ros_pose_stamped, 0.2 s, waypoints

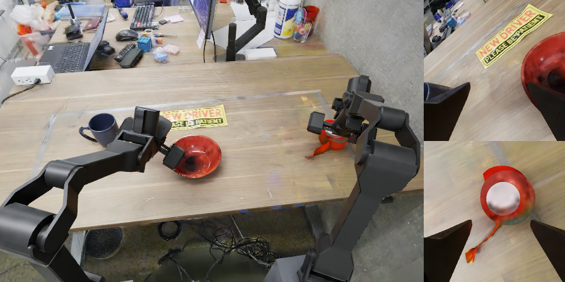R 395 -457 65, 36 -19 -91, -47 -88 0, 86. L 425 103 100, 75 -12 -65, -47 -79 -40, 86. Camera -120 15 723, 64 -9 -76, -14 -99 0
right_pose: {position: {x: 0.3946, y: -0.4570, z: 0.0654}, orientation: {x: 0.949, y: -0.238, z: 0.202, w: 0.051}}
right_gripper: {position: 0.0859}
left_pose: {position: {x: 0.4255, y: 0.1035, z: 0.1003}, orientation: {x: -0.852, y: 0.316, z: -0.408, w: 0.083}}
left_gripper: {position: 0.0856}

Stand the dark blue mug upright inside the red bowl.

right_pose: {position: {x: 0.3945, y: -0.4569, z: 0.0653}, orientation: {x: 0.949, y: -0.238, z: 0.202, w: 0.051}}
right_gripper: {position: 0.0856}
left_pose: {position: {x: 0.4445, y: 0.1509, z: 0.1051}, orientation: {x: -0.854, y: 0.212, z: -0.471, w: 0.059}}
left_gripper: {position: 0.0860}
